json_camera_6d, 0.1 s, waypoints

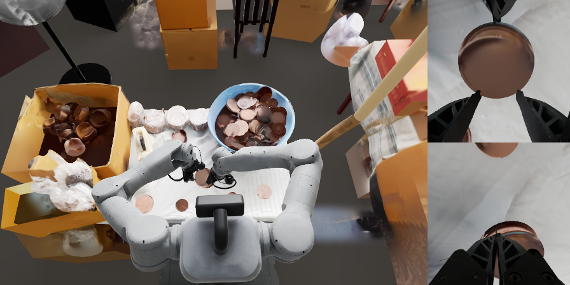R 6 182 1295, -17 42 89, -68 61 -41, 0. L -91 160 1308, 19 48 85, -22 87 -44, 52. Camera 1264, -2 -46 -89
{"right": {"position": [0.006, 0.182, 1.295], "rotation": [0.712, 0.678, -0.183, -0.682, 0.606, -0.408], "gripper": 0.000}, "left": {"position": [-0.091, 0.160, 1.308], "rotation": [0.956, 0.106, -0.274, -0.224, 0.868, -0.443], "gripper": 0.052}}

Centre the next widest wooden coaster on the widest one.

{"right": {"position": [0.004, 0.180, 1.297], "rotation": [0.710, 0.684, -0.171, -0.681, 0.603, -0.417], "gripper": 0.000}, "left": {"position": [-0.082, 0.162, 1.310], "rotation": [0.951, 0.110, -0.290, -0.235, 0.866, -0.442], "gripper": 0.051}}
